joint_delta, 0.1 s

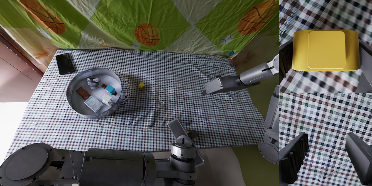R joints 130 -72 -90 -93 8 123 5, 511 -358 98, 21 2 -98, 11 -99 0, 44. L joints 35 112 10 -50 -46 55 -35, 317 -217 18, 19 -46 -87, -93 -37 0, 63. Camera 265 51 580, 46 -9 -88, -6 -100 7

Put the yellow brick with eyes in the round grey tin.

R500500500500500500500499 L491498492484499516496494
